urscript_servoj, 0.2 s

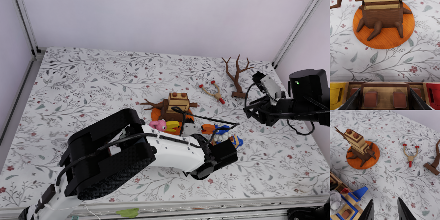R joints 38 74 55 -26 1 -1, 301 -186 193, 60 40 -70, 58 -82 3, 35. L joints -72 122 81 -35 -39 -65, 233 15 47, 67 -1 -74, -3 -100 -2, 63. Camera -122 206 699, 62 -18 -77, -10 -98 15
servoj([0.6702, 1.2898, 0.9661, -0.4597, 0.0235, -0.0140]) # right
rq_move(161) # right
servoj([-1.2630, 2.1289, 1.4151, -0.6085, -0.6806, -1.1347]) # left
rq_move(85) # left

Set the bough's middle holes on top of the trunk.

servoj([-1.3116, 1.9226, 1.2543, -0.5660, -0.7254, -1.0518]) # left
rq_move(120) # left
